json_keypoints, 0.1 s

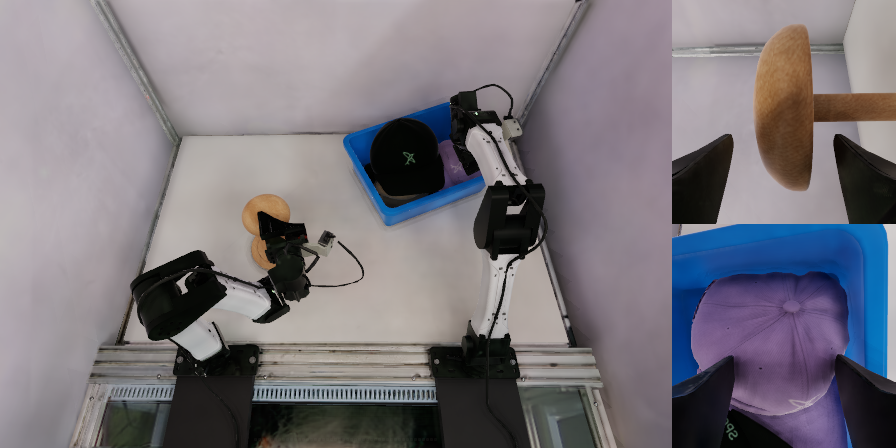R 520 -349 156, 39 -53 -75, -91 -32 -25, 73. L 283 184 190, 97 26 0, -1 1 -100, 75. Camera -177 -7 965, 51 3 -86, 1 -100 -3
{"right": {"points": [472.7, -285.0, 245.9, 562.4, -333.6, 167.4, 477.2, -363.4, 143.9]}, "left": {"points": [167.4, 153.8, 190.5, 283.0, 185.0, 142.5, 283.8, 183.8, 237.3]}}

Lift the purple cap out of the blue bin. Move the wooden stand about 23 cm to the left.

{"right": {"points": [474.3, -284.0, 243.2, 563.5, -332.0, 164.1, 479.6, -362.7, 141.6]}, "left": {"points": [170.1, 149.2, 188.5, 284.8, 183.6, 140.9, 285.7, 182.3, 234.9]}}
